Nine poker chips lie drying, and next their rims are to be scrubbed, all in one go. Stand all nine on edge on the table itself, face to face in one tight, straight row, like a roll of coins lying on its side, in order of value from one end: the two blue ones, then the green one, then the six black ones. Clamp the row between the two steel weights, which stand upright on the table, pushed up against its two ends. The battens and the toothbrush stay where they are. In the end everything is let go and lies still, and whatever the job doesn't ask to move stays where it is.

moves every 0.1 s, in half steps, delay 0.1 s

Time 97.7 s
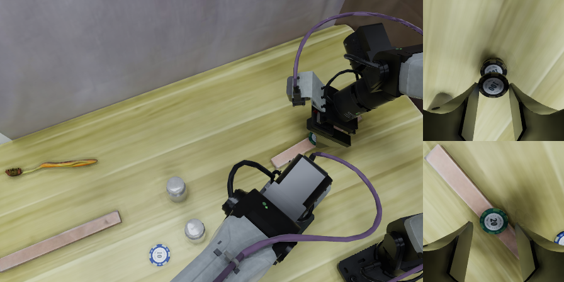C564 R556667336451587505513502599054 L524662282523594526573500432039

R503520499 L499542497496500504490
R503518499 L496546494493500505490
R503514499 L493542492493500505490
R501510498 L492540489493500505490
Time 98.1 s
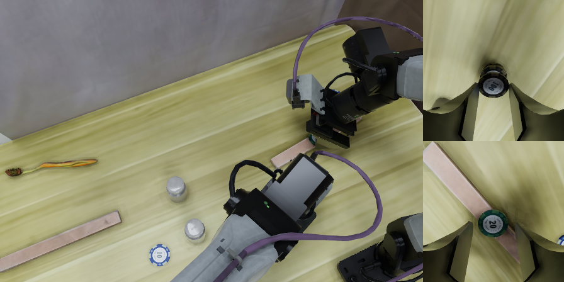C564 R556669336451587505513501599054 L525663283524593527573500432039

R500508496 L490538488493498505490
R500508496 L490536488493500505490
R501508494 L490536488492500507490
R501508494 L490536488492500507490
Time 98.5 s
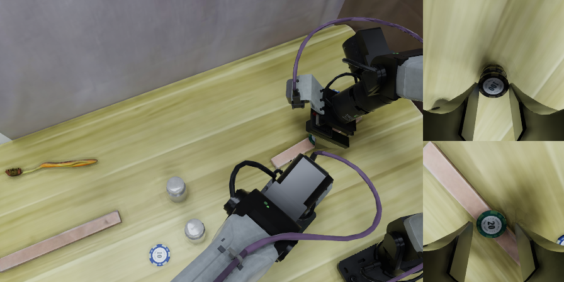C564 R556669336451587506513501599054 L525664283524593527573500432039

R501506494 L490530488493500505490
L493520492
L498506499
hold
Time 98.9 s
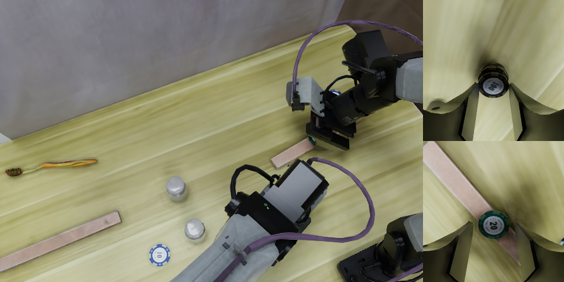C564 R556670335451587505513501599054 L523668282522595524573500432039

hold
hold
hold
R500500500500500500472 L500498500500500500522
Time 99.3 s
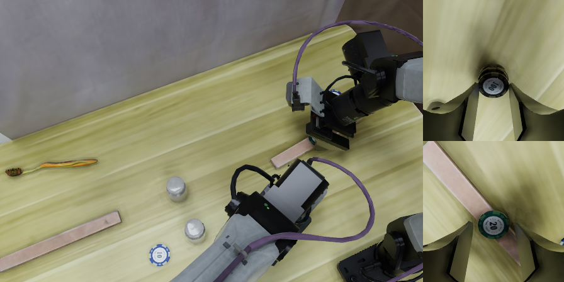C564 R556670335451587505513501599054 L524668282522595524573500432039

R500500500500500500472 L500498500500500500522
R500500500500500500483 L500488500500500500517
R500500500500500500488 L500478500
R500490500500500500488 L500454500
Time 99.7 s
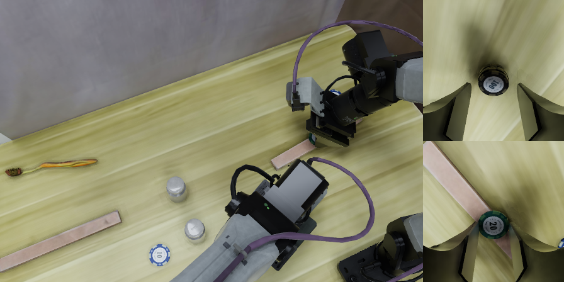C564 R556670336451587505513501599039 L524668282522595524573500432060

R500482500500500500488 L500432500
R500462500 L472420497500486500500
R499442502 L439418492500474500500
R491428487 L412428483499464502500
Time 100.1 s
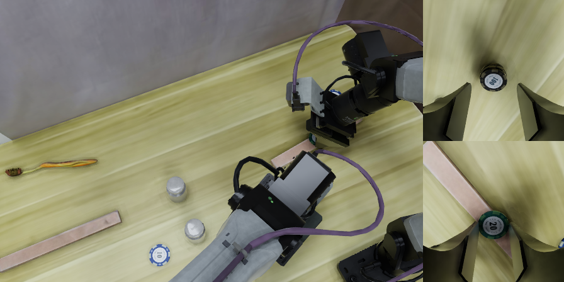C564 R556670335452587505513502599039 L524662283523594525574500433060

R482420473 L395442485499460502500
R476426459 L393464477496460504500
R467440441 L389480471492462507500
R464454428 L391482472494464508500
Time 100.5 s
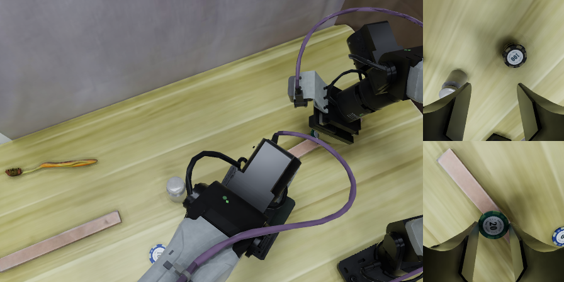C564 R554661333450587507512499599039 L512653283520593530586498448060

R465462419496504498490 L391480472495464506500
R470474413494508495490 L391480472496464507500
R472480414494508495490 L392480470497464505500
R473482417496510496490 L393484468495466506500
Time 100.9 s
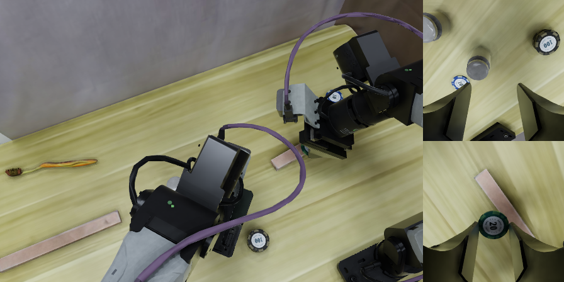C564 R547656322449586506509498600039 L496651282514593533594499465060

R485486441496512496490 L422488472495476506500
R485488445497512496490 L425490471495476506500
R482490442498512495490 L420492468494476504500
R473490426500510496490 L403488467496470504500
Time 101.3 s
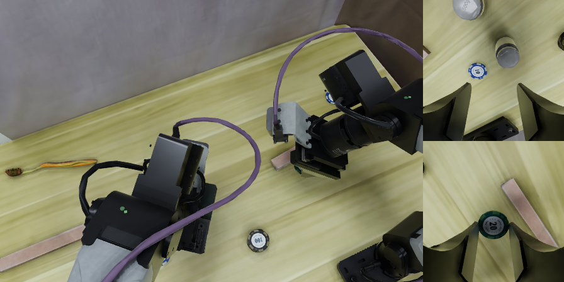C564 R543655311450586504509500600039 L484649282508594534598499481060

R482486451502510496490 L426488469496480504500
R480488454501514498490 L442492468494486504500
R476490450503516499490 L445496468494486504500
R469490437504512500490 L438494467495484502500
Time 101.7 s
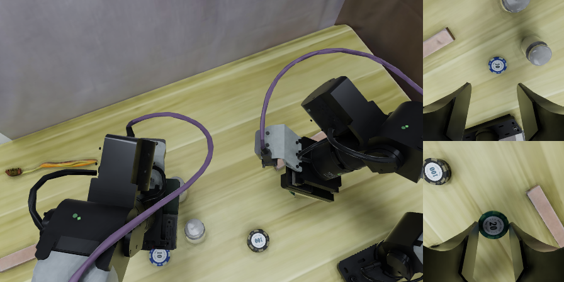C564 R538655301452588502508502600039 L473648281502594535600500496060

R462490438505514503490 L446494468495488502500
R459490448507518504490 L461492471496494500500
R459492452508518506490 L471496472496498500500
R466492474507518508490 L482496473
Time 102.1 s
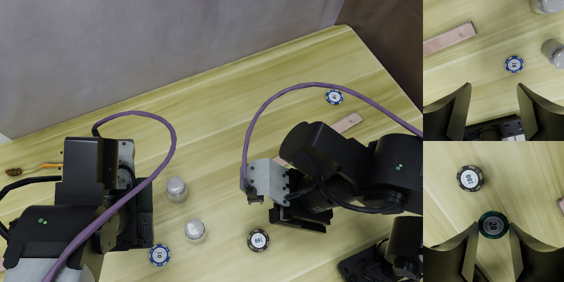C564 R534655288454589500505503600039 L464648280497594535600501506060

R471500486507520508490 L493496474
R471506490507518508490 L502496474495504497500
R471510486507512508490 L502496474495504497500
R471508490507510508490 L502496474495504497500
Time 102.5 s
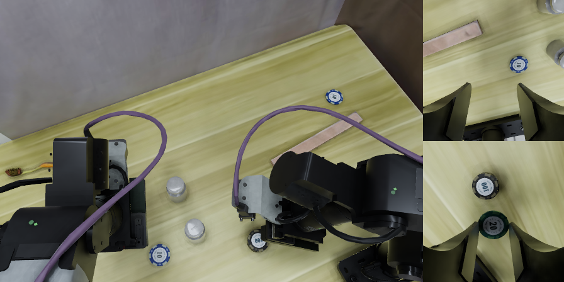C564 R531657282455589502508502600039 L462647280496594535600501507060

R472502497506510510490 L501496480
R476500503506510510490 L503500486
R479502505506508510490 L502502492
R483506507507508508490 L500502496
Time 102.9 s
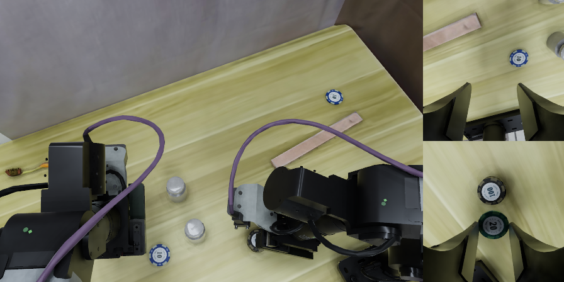C564 R530660281455589503510502599039 L462647277498594533600500505060

R483508507507506508490
R481506506507506508490
R481500506506504510490
R481494506506504510490
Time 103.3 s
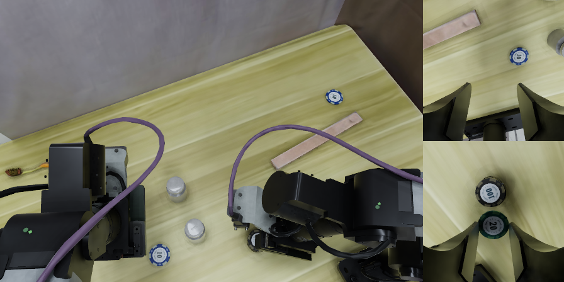C564 R530663281455589503511502599039 L462647276498595532600500505060

R481490506506504510490
R481488506506504510490
R483488507507504508490
R486488506507504508490
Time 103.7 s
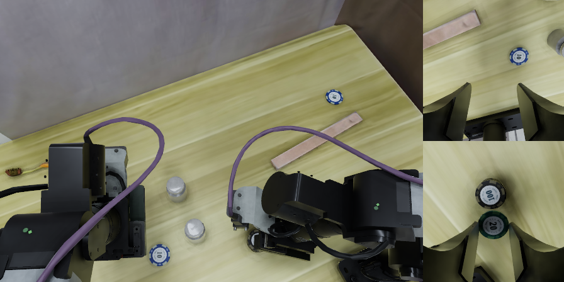C564 R530663281454589504511502599039 L462647276498595533600500505060

R487490504505504507490
R489490504504504506490
R494492504
R495494502
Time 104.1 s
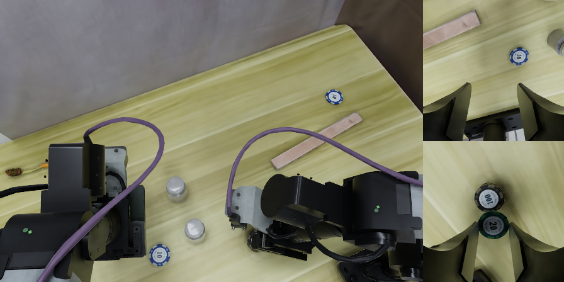C564 R528662281453588506513500599039 L462647276498595533600500505060

R497494501
R498496499
hold
hold
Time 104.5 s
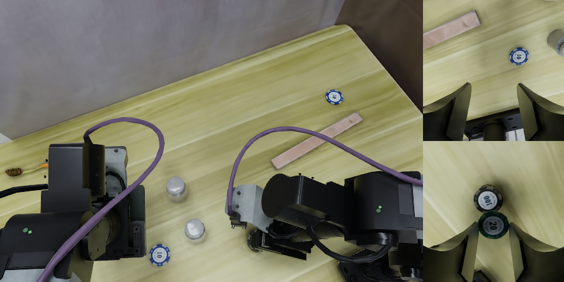C564 R528662282452587507514499599039 L462647276498595533600500505060

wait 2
R486500497
R470500496
R470500496
R464502500
R462498501
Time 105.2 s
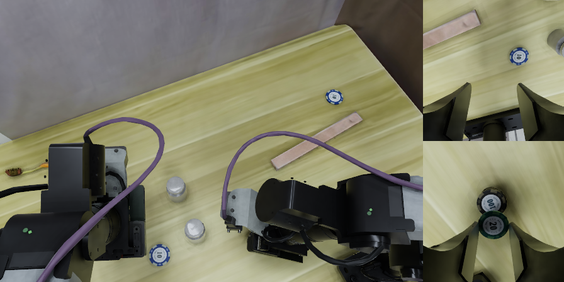C564 R527663280453588506513500599039 L462647276498595533600500505060

R463498502
R471500503
R478504504
R482508504
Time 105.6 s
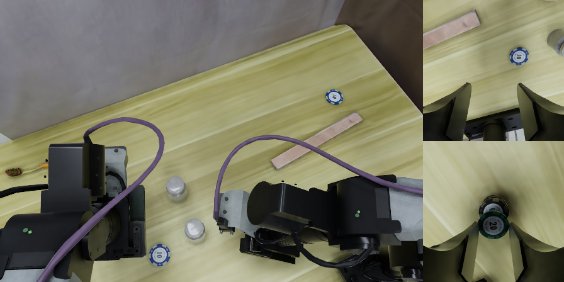C564 R524664280452588506513500599039 L462647276498595533600500505060

R487510504
R492516503
R497520501
R502520501
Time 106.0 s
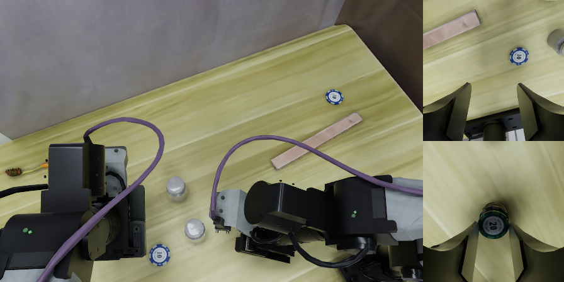C564 R521664281450586507513500599039 L462647276498595533600500505060

R504518500
R504516502
R506514501
R506516501499500493490
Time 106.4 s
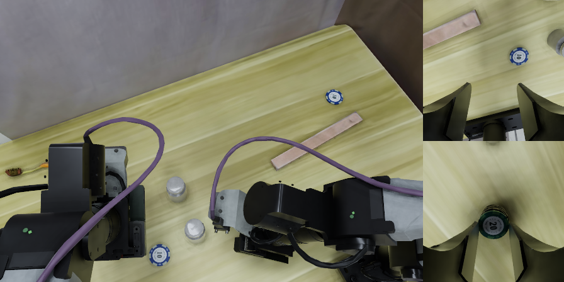C564 R521665281449586507513500599039 L462647276498595533600500505060

R506514501499500493490
R506512501
R504506502
R502504501
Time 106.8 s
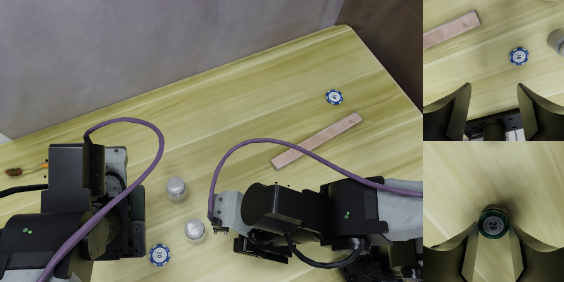C564 R521666280452587507513500599039 L462647276498595533600500505060

hold
hold
hold
hold
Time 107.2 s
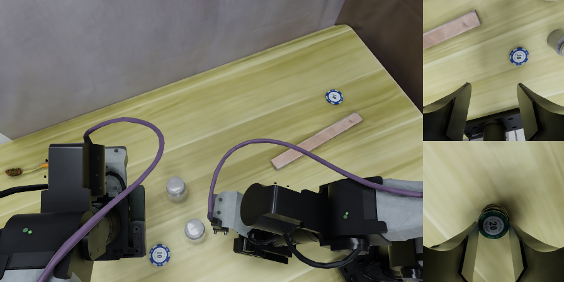C564 R522667280452588507513500599039 L462647276498595533600500505060

hold
R500500500500500500522
R500500500502500501522
R500490500502500501518 L502492501500502500500
R502480501 L504486502500504500500
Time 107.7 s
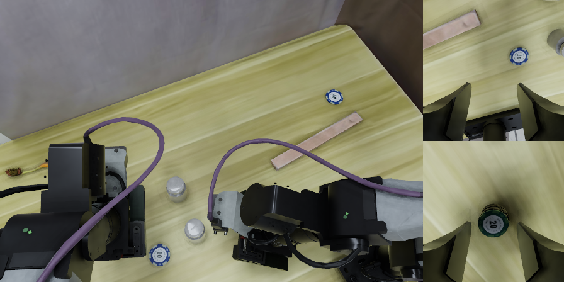C564 R522667280452588507513500599059 L462647276498595533600500505060

R502458501 L508484502502512501500
R500436500 L513482505502520501500
R511422523 L521488506502530501500
R522420545 L529496505503536499500
